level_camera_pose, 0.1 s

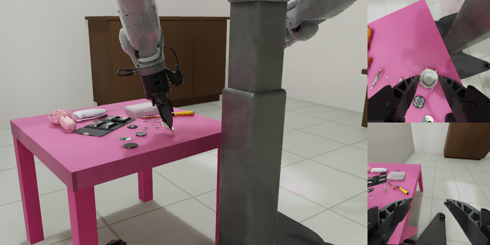R 201 158 1205, -53 61 60, 75 0 66, 79. L -49 286 987, 24 96 13, 29 6 -96, 41. Camera 323, 0 28 96, 100 0 0
R550540551447561560575500566079 L488572497524596513529506404041

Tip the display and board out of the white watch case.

L490573498532593516531505405034
